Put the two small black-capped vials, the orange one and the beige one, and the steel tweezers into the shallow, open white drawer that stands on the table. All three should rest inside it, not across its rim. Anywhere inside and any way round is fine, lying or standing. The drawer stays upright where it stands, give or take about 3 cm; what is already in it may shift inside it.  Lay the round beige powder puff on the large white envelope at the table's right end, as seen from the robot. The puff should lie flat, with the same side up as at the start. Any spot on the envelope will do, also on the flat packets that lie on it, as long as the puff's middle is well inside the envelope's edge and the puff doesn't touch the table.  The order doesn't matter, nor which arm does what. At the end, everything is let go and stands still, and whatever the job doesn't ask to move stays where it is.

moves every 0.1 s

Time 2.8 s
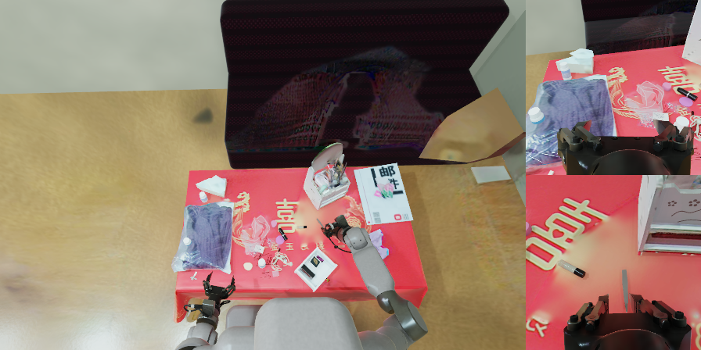C561 R568870376471584546584500554028e606775258 L451832313512556582599502484088e424758168

R501502509
R500504506499499500500
R500502504
R501499503
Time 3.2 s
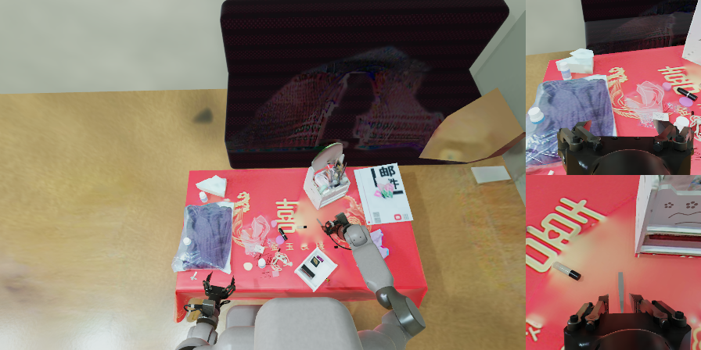C561 R569871378471585545584500554028e605775261 L451832313512556582599502484088e424758168

hold
hold
hold
hold
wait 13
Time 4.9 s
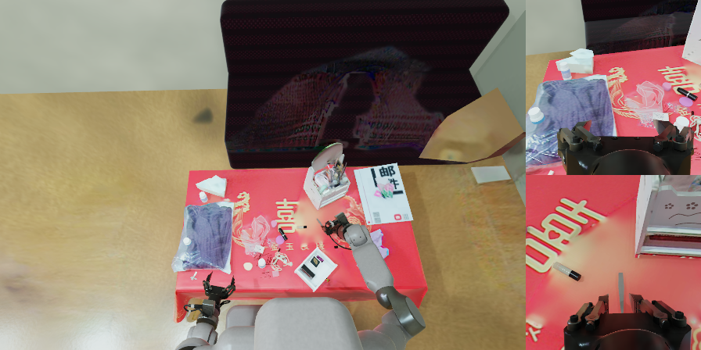C561 R569871378471585544584500554028e605775261 L451832313512556582599502484088e424758168

hold
hold
hold
hold
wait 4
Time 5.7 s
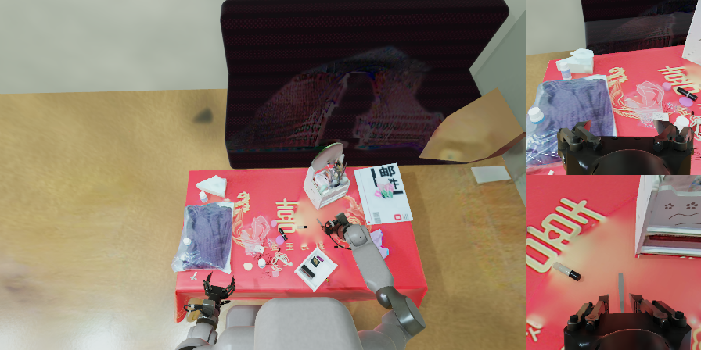C561 R569871378471585544584500554028e605775261 L451832313512556582599502484088e424758168

hold
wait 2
R501502502
R501505504500501500500
R502507504
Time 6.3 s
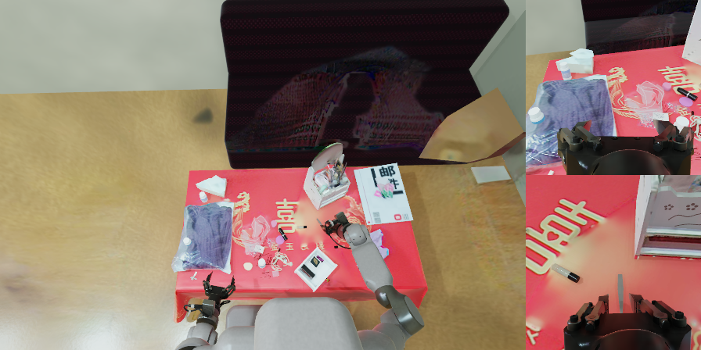C561 R569872380471584545584500554028e604775262 L451832313512556582599502484088e424758168

R503506502
R502505502
R500506503
R498506503
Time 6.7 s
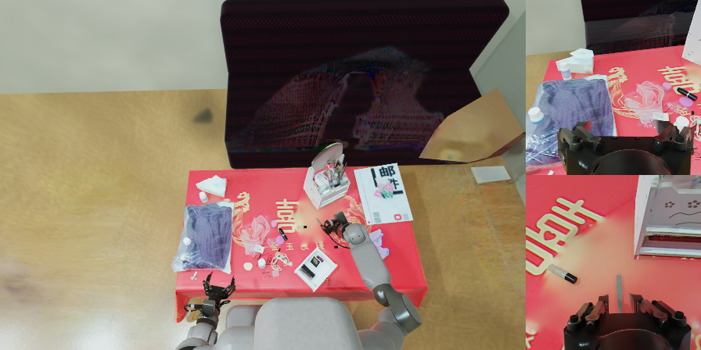C561 R568874381471584545584500554028e603775264 L451832313512556582599502484088e424758168

R500507502
R500507502
R500507502e500497506
R500507502e500497507
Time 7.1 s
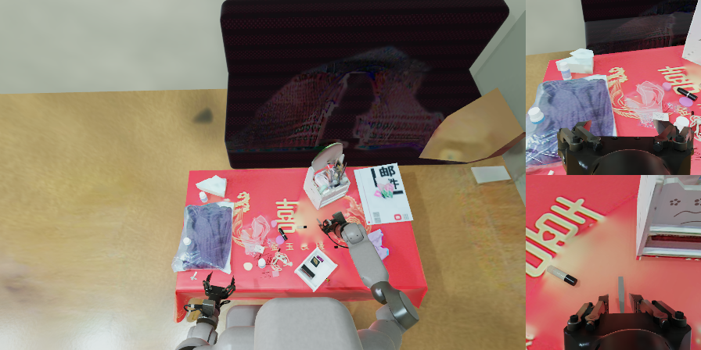C561 R567876382471584545584501554028e602775266 L451832313512556582599502484088e424758168

R502507503
R501506502
R499505502
R500506502
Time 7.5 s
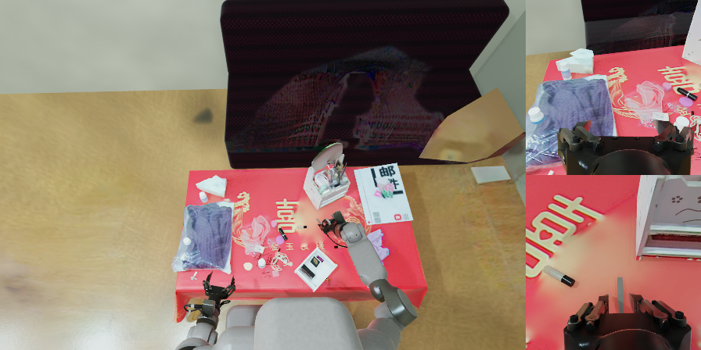C561 R567878383471584545584500554028e600775268 L451832313512556582599502484088e424758168

R501506502
R501506501
R501505500
R501506499
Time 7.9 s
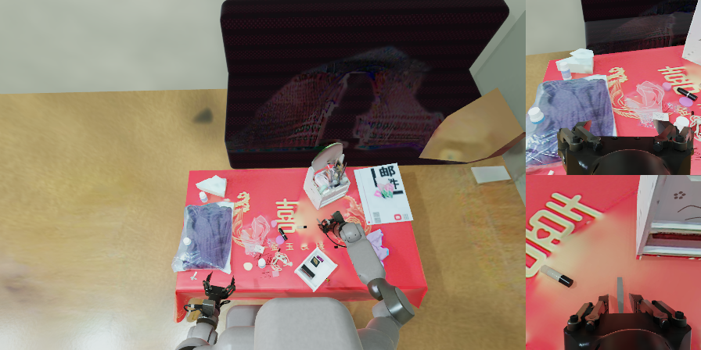C561 R567880384471584545584500554028e599775269 L451832313512556582599502484088e424758168

R501506500
R502506500
R502508497
R500500500500500500500
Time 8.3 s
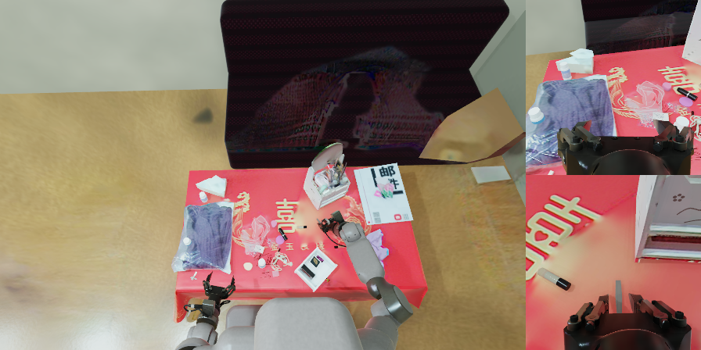C561 R567880385471584546584500554028e598776270 L451832313512556582599502484088e424758168

R500500500
hold
R501501499
R501502499500500500472
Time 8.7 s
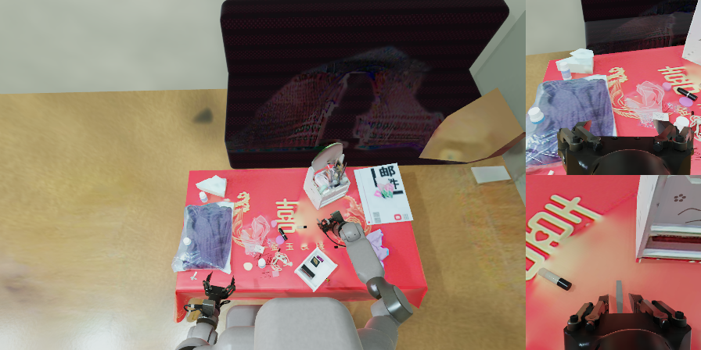C561 R566880385470584546584500554023e598776270 L451832313512556582599502484088e424758168

R501503499500500500472
R501503499500500500482
R501503499500500500494
R502503498499500500494
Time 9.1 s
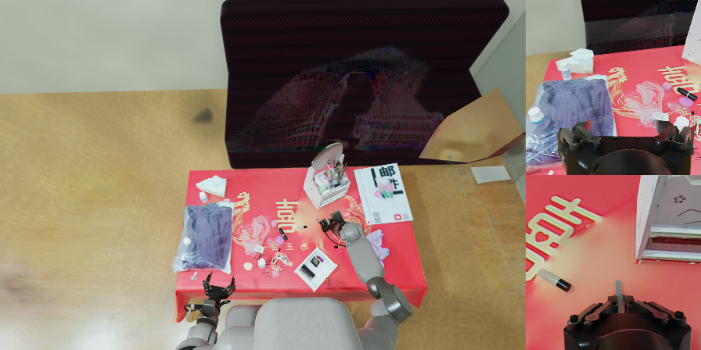C561 R566880385470583546584500554007e598776270 L451832313512556582599502484088e424758168

R502503498499501500494
R502503498
R502502498
R502502497
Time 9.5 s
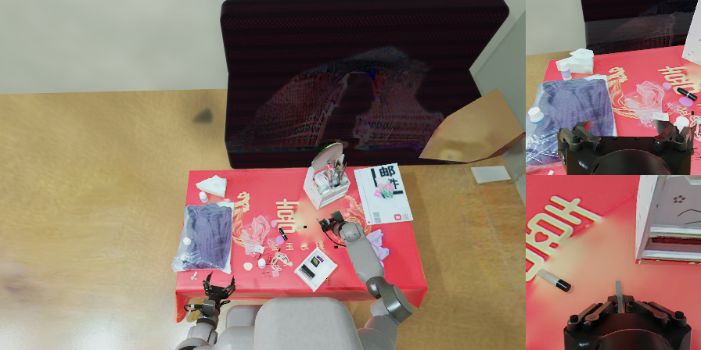C561 R566880386470583546584500554007e598776270 L451832313512556582599502484088e424758168

R502502497
R502503498
R502503498
R503502498
R503502498
R502502498
R502502498
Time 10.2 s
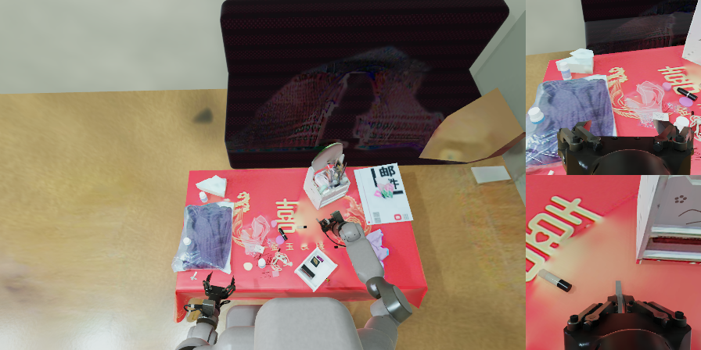C561 R566880385470583546584500554007e598776270 L451832313512556582599502484088e424758168

R502502498
R502502498
R503502498
R502502498
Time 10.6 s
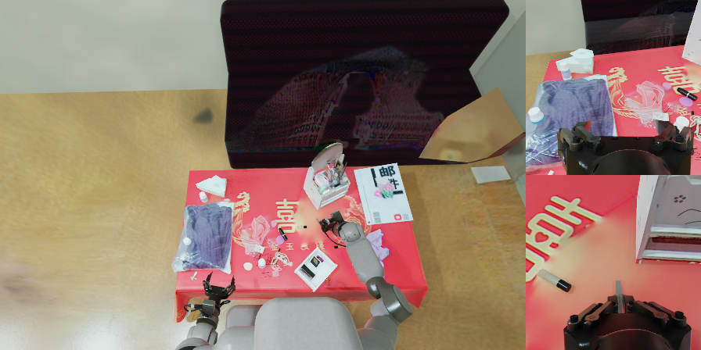C561 R566880385470583546584500554007e598776270 L451832313512556582599502484088e424758168

R502502498
R502502498
R502502498
R501502498
R501502498
R501502499
R501502499
R501502499
R501502498
R501502498
R501502499
R501502499
R501502499
R501502498
R501502498
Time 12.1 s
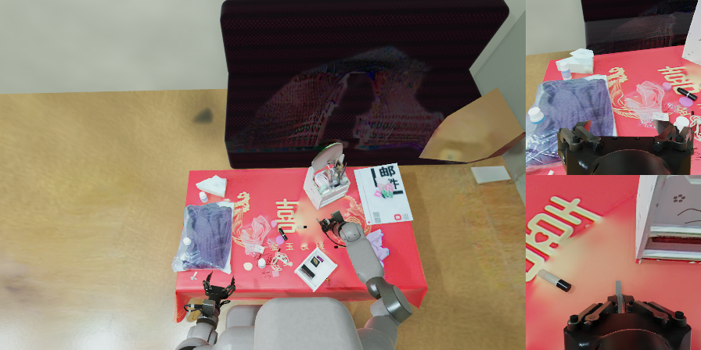C561 R566880385470583546584500554007e598776270 L451832313512556582599502484088e424758168

R501502499
R501502499
R501502498
R501491497
R501480496
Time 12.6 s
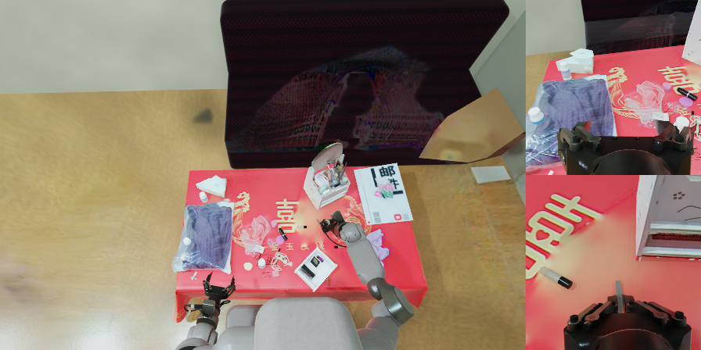C561 R567879384471584545585501553007e600775268 L451832313512556582599502484088e424758168

R497472490501498500494
R491470484501496500494
R489479474500495500494
R488483471501495501494
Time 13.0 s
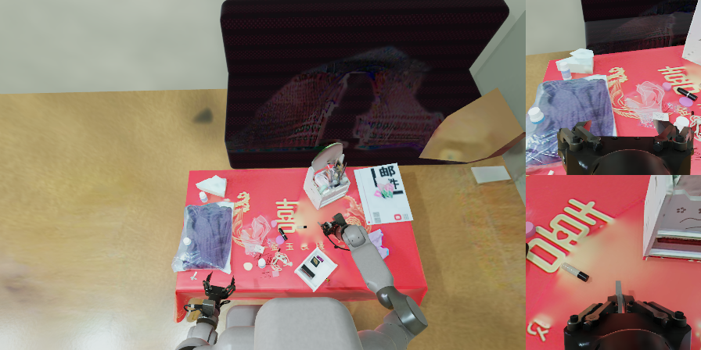C561 R565870376469584544582500557007e608773260 L451832313512556582599502484088e424758168

R490489467501495501494
R491492466500495500494
R490493467500495500494e520488482
R489492468500496500494e520486483
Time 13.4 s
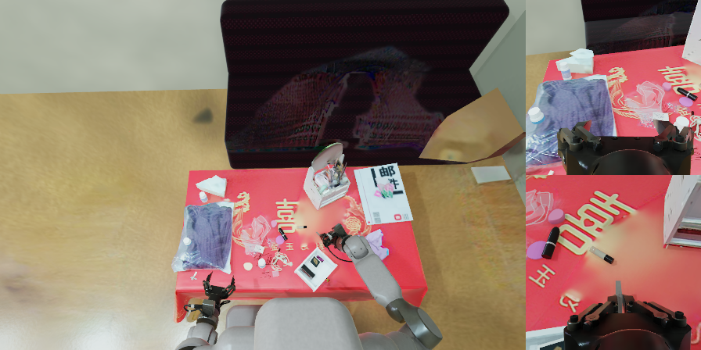C561 R562868362467585542579500562007e615770250 L451832313512556582599502484088e424758168

R490494466500495500494
R488494465500494501494
R490495465500495500494
R490494466501496500494
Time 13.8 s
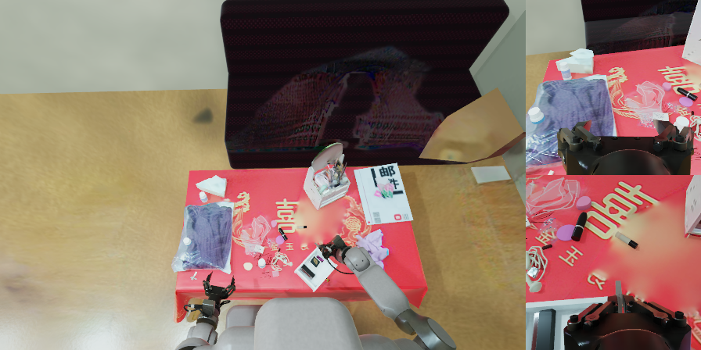C561 R559866347465585539575500567007e621765243 L451832313512556582599502484088e424758168

R489493466500495501494
R491494466500495501494e516482489
R491497468500495500494e514482492
R490503464500494500494
